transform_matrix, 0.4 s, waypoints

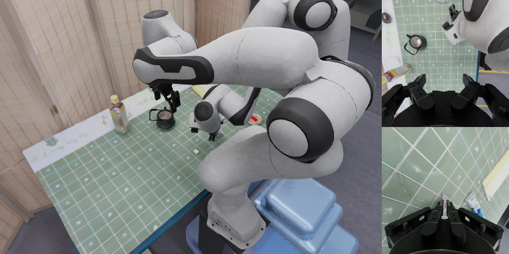R 295 16 37, 23 -48 -85, 55 -66 52, 7. L 336 250 312, 3 -2 -100, -100 0 -3, 85. Camera -243 631 929, 52 -45 -73, -66 -75 0
right matrix: 0.804 0.546 0.234 0.295 0.584 -0.655 -0.479 0.016 -0.108 0.522 -0.846 0.037; gripper: 0.007
left matrix: -0.002 -1.000 0.027 0.336 -1.000 0.001 -0.020 0.250 0.020 -0.027 -0.999 0.312; gripper: 0.085

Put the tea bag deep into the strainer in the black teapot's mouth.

right matrix: 0.658 0.630 0.413 0.371 0.709 -0.703 -0.058 0.063 0.253 0.331 -0.909 0.121; gripper: 0.000
